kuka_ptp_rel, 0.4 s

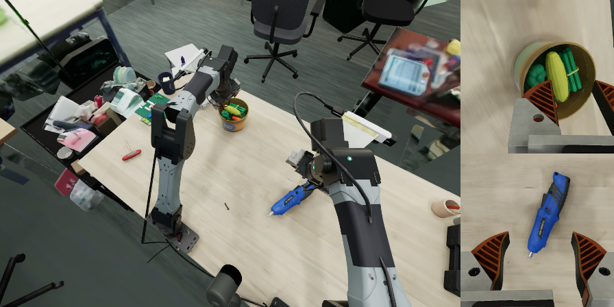R joints 35 101 109 -77 9 34, 342 -49 229, 36 7 -93, 0 -100 -7, 80. L joints 13 123 117 -60 0 -61, 506 360 151, 40 10 -91, 88 -31 35, 51. Camera 3 -5 807, 40 29 -87, 57 -82 0

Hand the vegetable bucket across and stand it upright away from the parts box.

R: GRIP(80.4)
L: PTP_REL {A1 -0.52, A2 -7.61, A3 -14.45, A4 11.95, A5 -7.55, A6 13.09}
L: GRIP(51.8)
